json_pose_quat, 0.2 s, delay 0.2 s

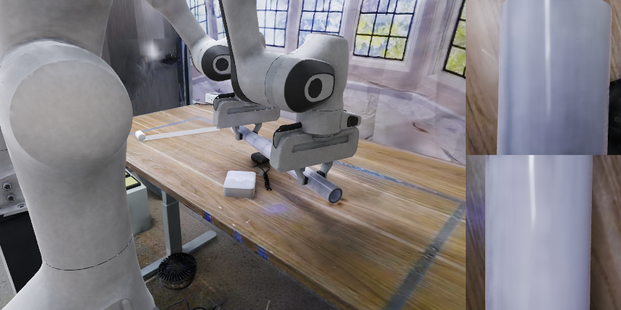R 446 -304 104, -1 0 -100, 95 -31 0, 36. L 543 -19 104, -1 2 -100, 95 -30 -1, 37. Camera -106 -632 418, 64 66 -39, 72 -69 0
{"right": {"position": [0.446, -0.304, 0.104], "rotation": [0.001, -0.810, -0.586, 0.003], "gripper": 0.036}, "left": {"position": [0.543, -0.019, 0.104], "rotation": [0.009, -0.807, -0.590, -0.003], "gripper": 0.037}}

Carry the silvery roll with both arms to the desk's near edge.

{"right": {"position": [0.401, -0.321, 0.116], "rotation": [0.002, -0.774, -0.634, 0.000], "gripper": 0.029}, "left": {"position": [0.463, -0.025, 0.115], "rotation": [0.001, -0.772, -0.635, -0.002], "gripper": 0.030}}
